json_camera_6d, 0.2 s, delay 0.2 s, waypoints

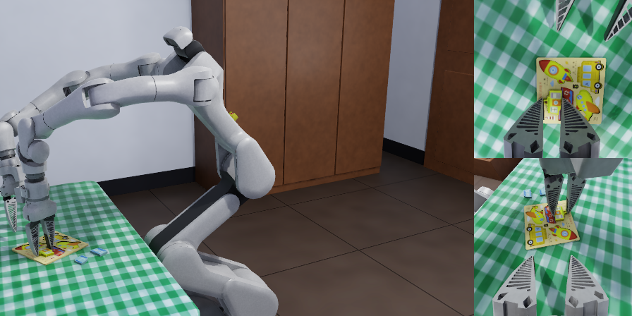R -732 233 1901, 29 96 -1, -71 21 -68, 88. L -633 295 1772, -1 96 29, 57 -24 79, 43. Base. Camera 839, 0 -95 -30
{"right": {"position": [-0.732, 0.233, 1.901], "rotation": [0.645, -0.205, -0.736, -0.707, 0.207, -0.676], "gripper": 0.088}, "left": {"position": [-0.633, 0.295, 1.772], "rotation": [-0.824, -0.172, 0.539, 0.566, -0.237, 0.789], "gripper": 0.043}, "base": [0.000, 0.000, 0.000]}

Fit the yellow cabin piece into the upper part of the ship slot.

{"right": {"position": [-0.732, 0.232, 1.901], "rotation": [0.652, -0.198, -0.732, -0.704, 0.203, -0.681], "gripper": 0.089}, "left": {"position": [-0.634, 0.298, 1.770], "rotation": [-0.825, -0.171, 0.539, 0.566, -0.238, 0.790], "gripper": 0.040}, "base": [0.000, 0.000, 0.000]}
